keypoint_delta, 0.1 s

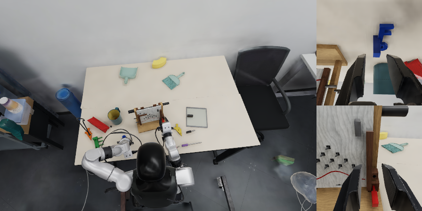R 7 976 442, -24 7 97, 97 0 24, 27. L -225 1054 325, -13 87 48, -97 0 -26, 29. Camera 1110, -2 88 48, 100 2 0

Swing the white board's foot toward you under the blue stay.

R500500500496499499504500501 L499505504496500499504500502
